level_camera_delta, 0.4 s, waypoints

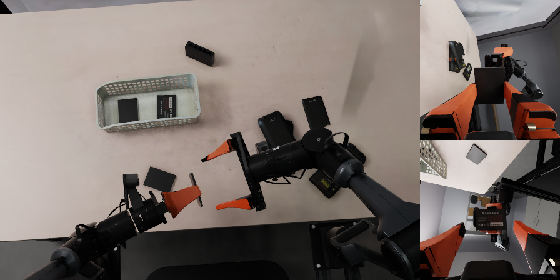R 15 877 150, -91 34 -24, 32 18 -93, 94. L -39 890 129, 89 5 45, 13 -98 -13, 52. Camera 1105, 0 96 26, 100 0 0

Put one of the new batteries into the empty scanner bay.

R463513486499502498501 L500501500500500500480
